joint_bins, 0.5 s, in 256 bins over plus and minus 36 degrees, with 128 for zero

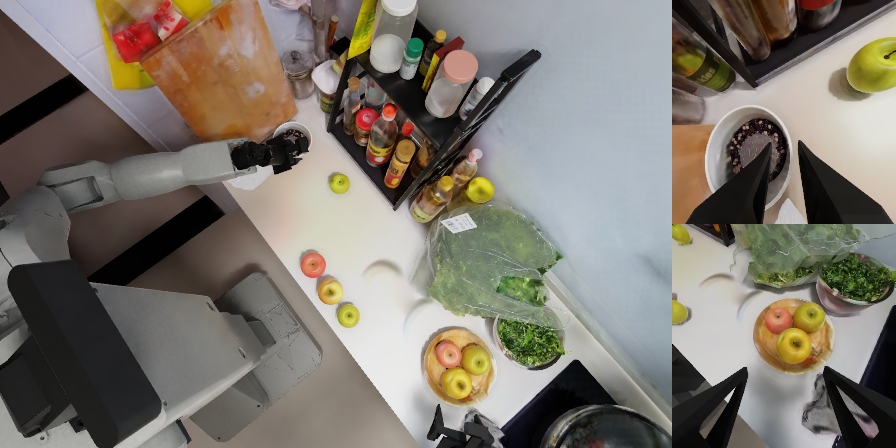R joints -7 -99 55 106 -68 5 16, 424 -488 140, 57 43 -70, 61 -80 0, 89. L joints -7 46 -16 -106 26 46 -2, 539 336 64, 65 -4 -76, -38 -88 -27, 31. Camera 341 -112 1110, 14 18 -97, 79 -62 0

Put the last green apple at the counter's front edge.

128 128 128 128 128 128 128 255 138 130 125 109 152 134 139 235
